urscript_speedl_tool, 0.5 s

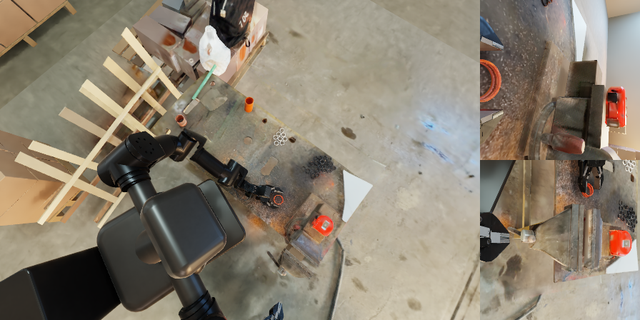R 138 799 -373, 38 80 46, 77 0 -64, 0. L 204 1007 19, 88 37 -29, -31 0 -95, 68. Camera 1034, 0 98 22, 100 0 0

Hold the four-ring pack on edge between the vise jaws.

speedl(in_tool([0.000, 0.000, 0.000, 0.00, 0.00, 0.00]), a=5) # right
rq_move(255) # right
speedl(in_tool([-0.003, 0.001, 0.002, 0.00, 0.11, 0.01]), a=5) # left
rq_move(90) # left
